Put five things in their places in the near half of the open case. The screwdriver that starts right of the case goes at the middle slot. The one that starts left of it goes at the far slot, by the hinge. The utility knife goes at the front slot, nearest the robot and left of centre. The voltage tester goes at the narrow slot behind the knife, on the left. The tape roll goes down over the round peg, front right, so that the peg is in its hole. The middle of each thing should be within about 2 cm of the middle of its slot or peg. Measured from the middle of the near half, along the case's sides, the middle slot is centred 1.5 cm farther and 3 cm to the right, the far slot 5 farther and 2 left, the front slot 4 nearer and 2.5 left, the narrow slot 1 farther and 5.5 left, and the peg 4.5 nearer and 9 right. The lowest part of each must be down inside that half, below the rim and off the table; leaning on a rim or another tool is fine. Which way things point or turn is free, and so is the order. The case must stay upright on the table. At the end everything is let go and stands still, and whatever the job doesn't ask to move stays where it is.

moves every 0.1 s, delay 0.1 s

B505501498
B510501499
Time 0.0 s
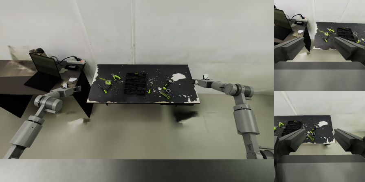C553 R610686409499567574600502499073e614640270 L381695403502566576600498500075e377642261 E500554

B515501499
B519502499
B520502500
B520502500
B520502500
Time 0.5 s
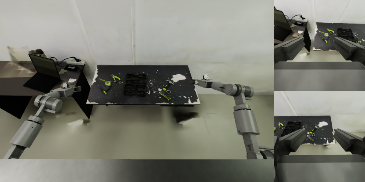C554 R609685411498567574600502501073e615639271 L380694402501566576600498501075e378640259 E500554

B520503500
B520503500
B521503500
B521503500
B521502500
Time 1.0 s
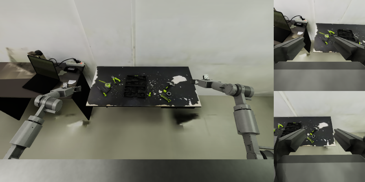C553 R610684413499567574600502500073e616638273 L382693404501566576600498501075e379640262 E500554

B520502500
B520502500
B520503500
B520503500
B520503500
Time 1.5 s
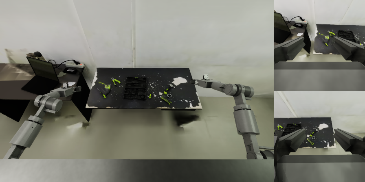C554 R612687409500567574600502499073e616641269 L383696403502566576600498499075e379643261 E500554

B520503500
B520502500
B520502500
B521502500
B521503500
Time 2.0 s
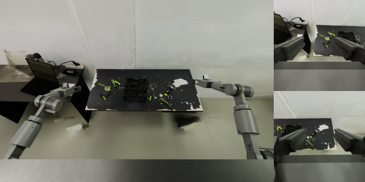C554 R613686411499567574600502500073e618640270 L385695403502566576600498500075e381642261 E500554

B521503500
B520503500
B520503500
B520503499
B520502500
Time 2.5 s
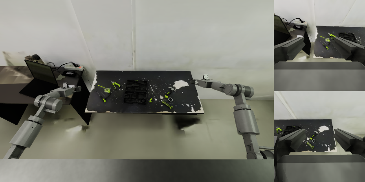C553 R609687414498567574600502501073e616641274 L381696404501566576600498501075e379642262 E500554

B520502500
B521502500
B521503500
B521503500
B520503500
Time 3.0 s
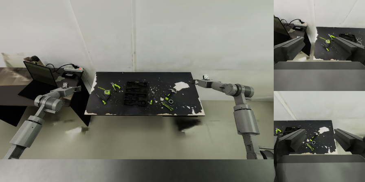C554 R612686412499567574600502500073e617640271 L384695404501566576600498500075e380641261 E500554

B520503500
B520503500
B520502500
B520502500
B520502500
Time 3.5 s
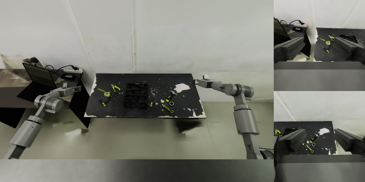C554 R607688410498567574600502501073e614642270 L379697400501566576600498501075e377644258 E500554

B520503500
B521503500
B521503500
B521503500
B521502500
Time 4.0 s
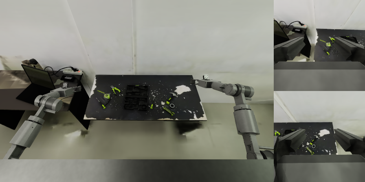C554 R607685409499567574600502500073e611639269 L378694402502566576600498500075e374641260 E500554

B520502500
B520502500
B520503500
B520503500
B520503500
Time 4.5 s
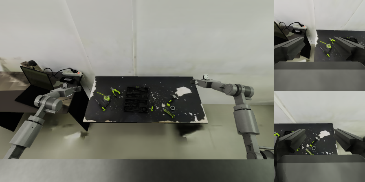C554 R616687410499567574600502501073e622641270 L388696400501566576600498501075e385642258 E500554

B520503500
B520503500
B520502500
B521502500
B521502500
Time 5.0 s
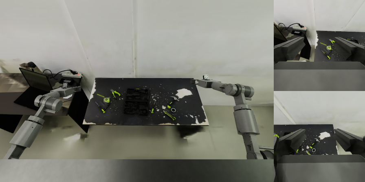C554 R611686410500567574600502499073e615640269 L383695405502566575600498499075e378641262 E500554

B521503500
B520503500
B520503500
B520503500
B520503500
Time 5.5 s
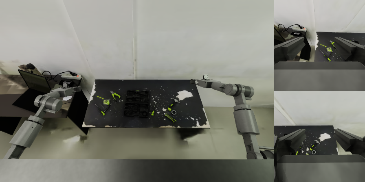C553 R612684412499567574600502500073e618638272 L384692403501566576600498500075e381639261 E500554

B520502500
B520502500
B520502500
B521503500
B521503500
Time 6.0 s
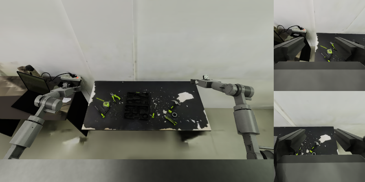C554 R607686407499567574600502500073e613640267 L379695399501566576600498500075e376641257 E500554

B521503500
B521503500
B520503500
B520502500
B520502500
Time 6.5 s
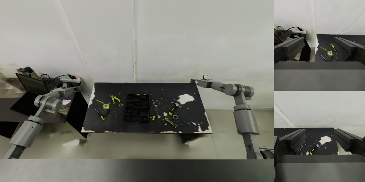C554 R612692413499567574600502500073e617646272 L383701405502566576600498500075e380647263 E500554

B520502500
B520503500
B520503500
B520503500
B520503500
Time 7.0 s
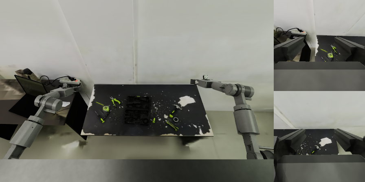C554 R612684412499567574600502500073e618638272 L383693403501566576600498501075e381640261 E500554

B521502500
B521502500
B521502500
B520503500
B520503500
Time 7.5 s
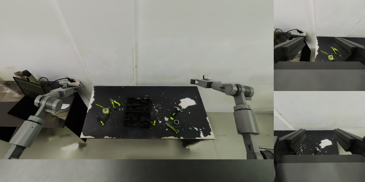C554 R614681414499567574600502500073e619635274 L385690405501566576600498500075e382637263 E500554

B520503500
B520503500
B520502500
B520502499
B520502500
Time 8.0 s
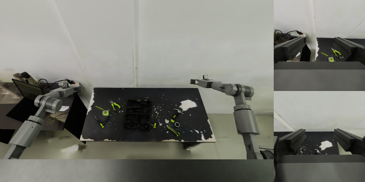C554 R613681413499567574600502500073e618635273 L384690405502566576600498500075e381636263 E500554

B521503500
B521503500
B521503500
B521503500
B520503500
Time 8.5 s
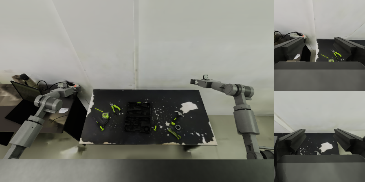C554 R610687409499567574600502500073e615641269 L381696401501566576600498500075e378642259 E500554

B520503500
B520502500
B520502500
B520502500
B520503500
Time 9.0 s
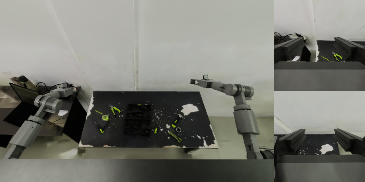C554 R613685412498567574600502501073e620639272 L385694402501566576600498501075e383641260 E500554

B520503500
B520503500
B521503500
B521502500
B521502500
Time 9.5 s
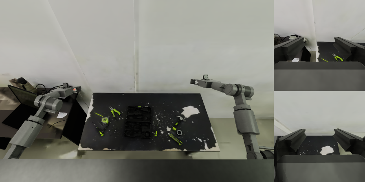C554 R612686410499567574600502500073e617640270 L384695403502566576600498500075e380642260 E500554

B520502500
B520503500
B520503500
B520503500
B520503500
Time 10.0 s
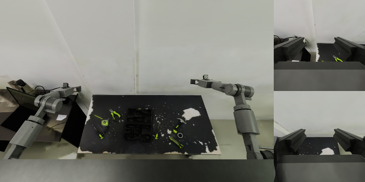C554 R611685411499567574600502500073e617639271 L383694403501566576600498500075e380641261 E500554

B520503500
B520502500
B516502500
B511502500
B506501500
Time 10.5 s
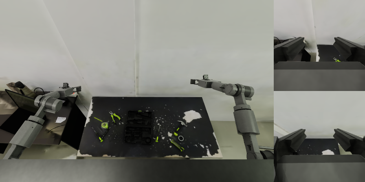C553 R607689411499567574600502500073e612643270 L379698404502566576600498500075e375645261 E500554

hold
hold
hold
L501504499499500500500e501500502
L504514498494501502500e505500509
L510527496489502503500e510499520
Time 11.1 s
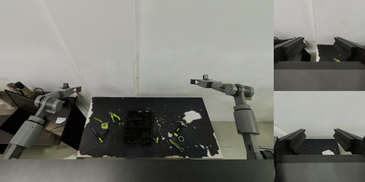C553 R607689410499567574600502500073e612643270 L378702401501569572600500499075e376644264 E500554

L515536492485504504500e514498527
L521541486480506505500e518496535
L527540481477507505500e521494541
L532535475475509505500e523490545
L534526469473512504500e525487547
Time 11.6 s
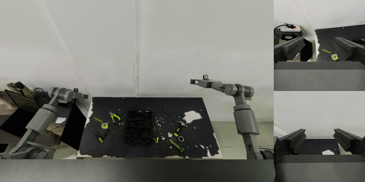C553 R607689410499567574600502500073e612643270 L390723392500591541599507486075e385642280 E500554

L534514465473513504500e526483546
L533503462474514504500e525481544
L531492461474515503500e525478542
L526483462476513502500e522478537
L522477466479512502500e520479532
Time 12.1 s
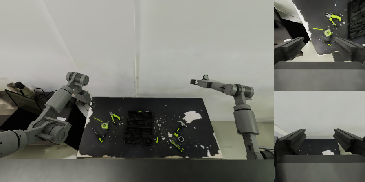C553 R607689410499567574600502499073e612643270 L407723368496599488590498457075e398632302 E500554

L516476472483511502500e517481525
L511480480488508501500e512486517
L506487489493505500500e507491510
L503494497498502500500e503496505
hold
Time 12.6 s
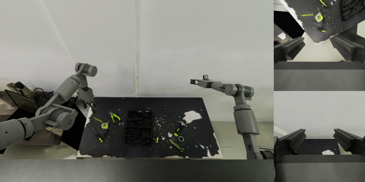C553 R607689410499567574600502499073e612643270 L411716360493596473585492448075e404626310 E500554

hold
hold
hold
L500506500498500500469
L500512499496500501469
L500511499497500501478
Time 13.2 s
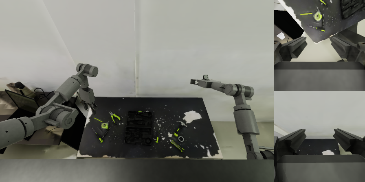C553 R607689410499567574600502499073e612643270 L412720359492595470585490448043e404624313 E500554

L501510501498500501500
L501512499497500501500
L501510499497500501500
L501510501497500501500
L501512501497500501500
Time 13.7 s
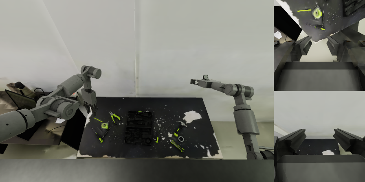C553 R607689410499567574600502500073e612644270 L412726358490593464585489448042e406616322 E500554

L501509502497500500500
L501508502497500500500
L502509503497500501500e503495518
R500502500 L502512502
L501513501497500501500
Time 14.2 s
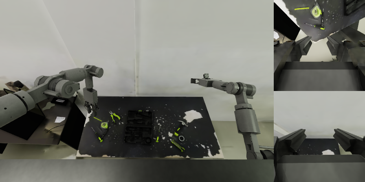C554 R610683409499567574600501501073e616642271 L416723358490591461585488449042e411601332 E500554

R500497500 L500514500496500501500
R500496499 L501512500496500501500
R500492500 L501513500495500501500
R501491500 L501514499498500501500
R500492499 L500510501496499501500
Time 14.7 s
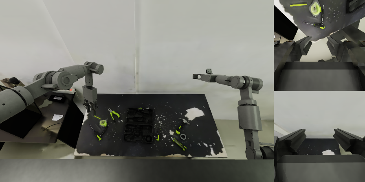C554 R611671410498567574600501501073e618640276 L417716356489589456586486451042e412598333 E500554

R500492499 L501508501496500501500e495520505
R500490499 L500511501496500501500
R500490499 L501514499
R500491499 L501509501497500501500
R501491499 L501508501497500501500
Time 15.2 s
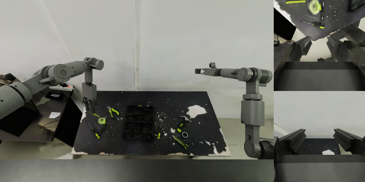C554 R610659407498567574600501502073e618639278 L417708352488587452586485452042e411596331 E500554

R501491499 L500511501496500501500e497523503
R500490499 L500511500496500501500
R500490499 L501511500496500501500
R500490499 L500510501497500501500
R500491499 L500509501497500501500
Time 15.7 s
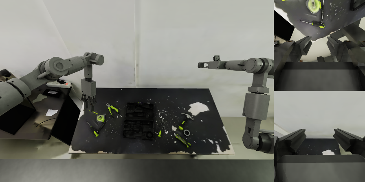C554 R611647411499567574600501501073e618637289 L418701357487584448586484452042e412594338 E500554

R501490499 L501508500497500501500
R500491499 L501508500
R500490499 L500507501498500501500
R500490499 L500507500
R501491499 L500506500498500500500
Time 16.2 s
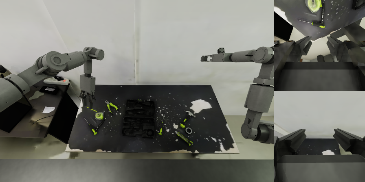C554 R613636411499567574600501501073e620633296 L420693356486582445586483452042e414590339 E500554

R500490498 L500504500
R500492499 L500505501
R500493499 L500504500
R500495500 L501505500499500501500
R500494500 L500504500
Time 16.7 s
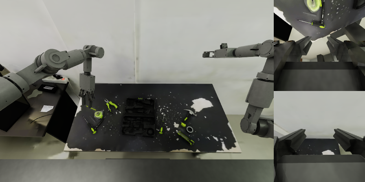C554 R610629408499567574600501501073e616630299 L416688355485581444586483452042e410588339 E500554

R501495500 L500505500499500500500
R500495499 L500504499
R500496499e500508519 L500504500498500500500e499515503
R500496500e500508519 L500504500e499515503
Re500511520 L500505501498500501500
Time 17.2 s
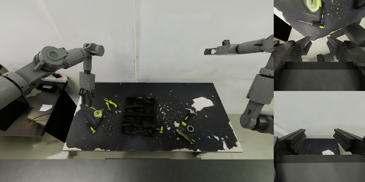C554 R612623412498567574600501501073e619626306 L419685356486580442587482454042e413586340 E500554

R500498500 L501505500
R500497499 L500504500
R500493499
R500493500
R500495500
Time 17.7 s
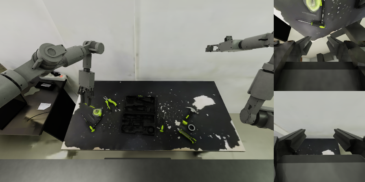C553 R610615414499567574600501501073e617621312 L417678360485580442587482453042e411581344 E500554

R500497500
hold
hold
L499502500e500502499
L497507500501499501500e500506497
L494513501502497501500e501512495
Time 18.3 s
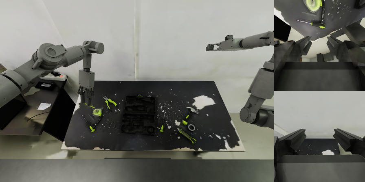C553 R610614414499567574600501501073e617620313 L416678361485580442587483454042e411583343 E500554

L490519500502496502500e500518492
L486524500503495503500e501523488
L484528501505495503500e504529483
L482531500506495503500e503531479
L482531499507495503500e501533477
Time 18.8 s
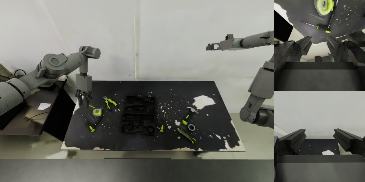C553 R611613414499567574600501501073e617620313 L409691361486584448592491461042e411595336 E500554

L482531499508496503500e499537473
L484531498509497503500e499538470
L485529498510498503500e500537467
L489525497510499502500e501536465
L493522497511501500500e500535461
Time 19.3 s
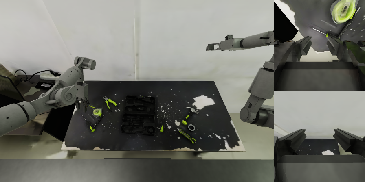C553 R611614414499567574600501501073e617620313 L400707362484592465594503465042e412615318 E500554

L498519496512502499500e500534458
L505515494512503499500e500531457
L512511492511505498500e500528455
L517507490511506496500e501524455
L521502489511505494500e501521455
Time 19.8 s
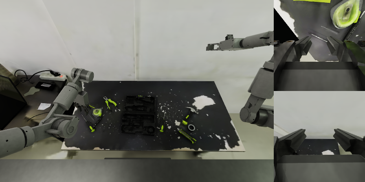C553 R611614414499567574600501501073e617620313 L405712360487598488591507460042e412628296 E500554

L526498486510505494500e500518455
L528494486510506494500e500515459
L530493484509506493500e501512460
L529490485508505493500e501509465
L528489485506504493500e501507469
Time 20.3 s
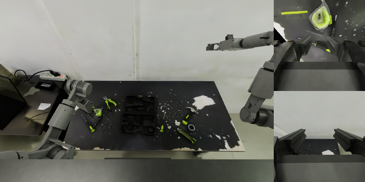C553 R611614414499567574600501501073e617620313 L419709354497600505588505452042e412635278 E500554

L524489486505504493500e501505474
L519490489505503495500e501504478
L515493491503502496500e501502484
L509496494501501498500e501502492
L503498498e500501497
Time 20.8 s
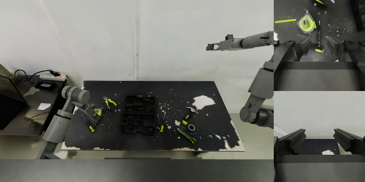C553 R611614414499567574600501501073e617620313 L428705349506599512585501448042e412636268 E500554

hold
hold
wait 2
L499506500500501500494
L498512501500501500494
L498514501500500500495e479503500
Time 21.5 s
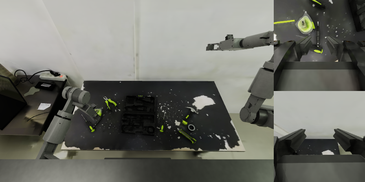C553 R611614414499567574600501501073e617620313 L429707349507599512585500447036e411637267 E500554

L498511501e473504502
L497512500
L498513500
L499513500e481501501
L499512500500501499500e475501503
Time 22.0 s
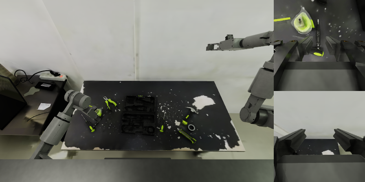C553 R611614414499567574600501501073e617620313 L429714350507599512585500448036e402638268 E500554

L497511500
L499509500
L500508500e483500504
L500508500e478499506
L498508500
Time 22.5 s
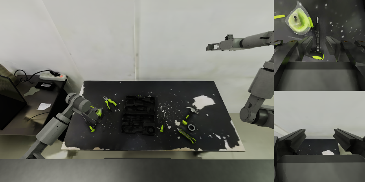C553 R611614414499567574600501501073e617620313 L428719350508599512585500447036e395638269 E500554

L499506500
L500504500
L500504500e484498506
L500504500e481498507
L498504499
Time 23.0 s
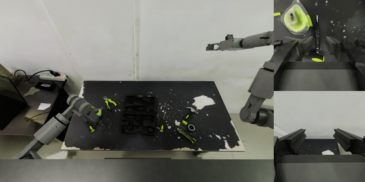C553 R611614414499567574600501501073e617620313 L428722350508599512585500447036e390638271 E500554

L499504500
L500504500
L500503500e490498504
L500503500e488498505
L499503500
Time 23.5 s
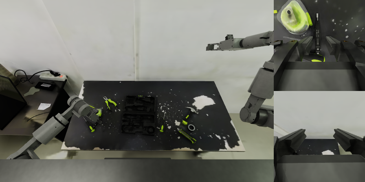C553 R611614414499567574600501501073e617620313 L428724350508599512585500447036e386637273 E500554

L500503500
L500503500
L500503500e492498504
L500503500e491498504
L499503500
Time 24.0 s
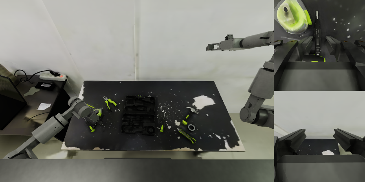C553 R611614414499567574600501501073e617620313 L428726350508599512585500447036e384637274 E500554

L500503500
hold
hold
hold
hold
L500499500500500500464
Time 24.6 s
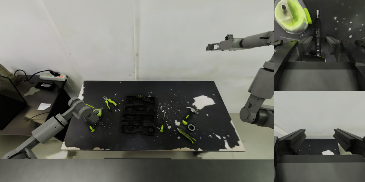C553 R611614414499567574600501501073e617620313 L428726350508599512585500447036e383637274 E500554

L500499500501500500464
L500500500500500500476
L499500499500500501485
L500499500500500500485
L500500500500500500485
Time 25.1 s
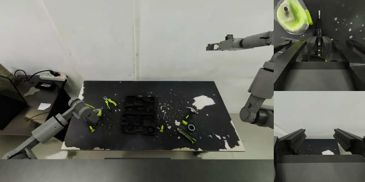C553 R611614414499567574600501501073e617620313 L428726350508599513585500447015e383637274 E500554

hold
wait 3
L500476500
L499454500
L511461500500508500490
L522475500500516500490
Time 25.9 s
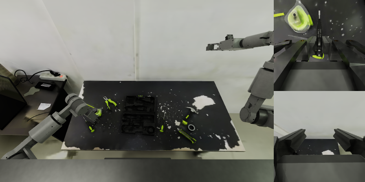C553 R610614415499567574600501501073e617620313 L430714349508599511582500443015e384636276 E500554

L526479501500519500490
L526479501501518500490
L515487501501510500490
L503496501e496498506
Le495498504
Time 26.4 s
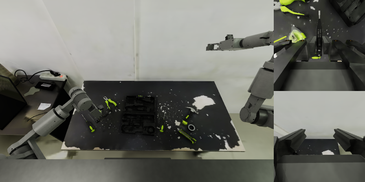C553 R610614414499567574600501501073e617620313 L439707349510599509566500425015e385635282 E500554

hold
hold
hold
L507501500500503500490e503499503
L527506499499510499490e513497511
L550511498498519498490e524494520
